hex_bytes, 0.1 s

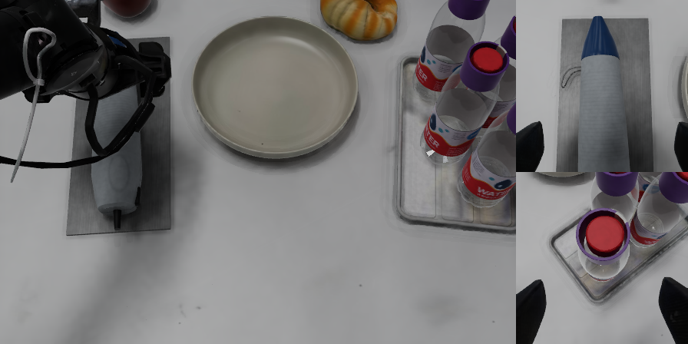R 297 490 289, -42 81 40, 70 1 71, 78. L -166 569 402, -4 89 46, 100 1 7, 87. Camera 688, 0 89 45, 100 0 0

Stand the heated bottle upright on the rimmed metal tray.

8008008008008008003878027FD7FD8008008001F3
